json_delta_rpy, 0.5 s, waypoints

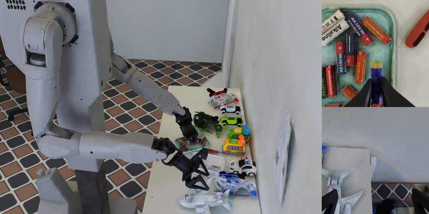R 599 -274 281, 80 -5 -59, 3 -99 13, 89. L 510 237 49, 29 16 -94, 49 -87 0, 13. Base. Camera 593 -1277 1303, -14 81 -56, 99 17 0

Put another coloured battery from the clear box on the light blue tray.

{"right": {"position": {"x": -0.1, "y": 0.1, "z": -0.2}, "rotation": {"roll": 0.0, "pitch": 0.1, "yaw": 0.0}}, "left": {"position": {"x": 20.5, "y": 15.8, "z": -20.1}, "rotation": {"roll": 1.2, "pitch": -1.1, "yaw": 0.2}, "grip": 0.00}}
